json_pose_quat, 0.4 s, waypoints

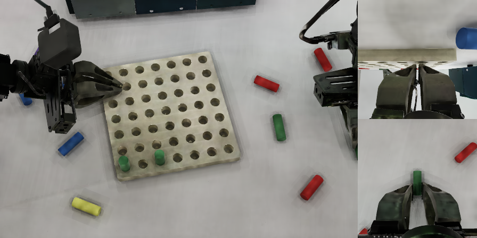R 284 -261 16, -49 -5 -87, -12 99 1, 12. L 361 106 27, 17 -82 -55, 98 20 0, 2. Camera -1 5 702, 42 0 -91, 0 -100 0
{"right": {"position": [0.284, -0.261, 0.016], "rotation": [0.254, 0.058, -0.966, 0.012], "gripper": 0.012}, "left": {"position": [0.361, 0.106, 0.027], "rotation": [0.368, 0.558, 0.681, -0.299], "gripper": 0.002}}

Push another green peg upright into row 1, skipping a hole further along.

{"right": {"position": [0.281, -0.241, 0.055], "rotation": [0.185, 0.162, -0.968, -0.053], "gripper": 0.000}, "left": {"position": [0.353, 0.106, 0.016], "rotation": [0.350, 0.558, 0.691, -0.298]}}
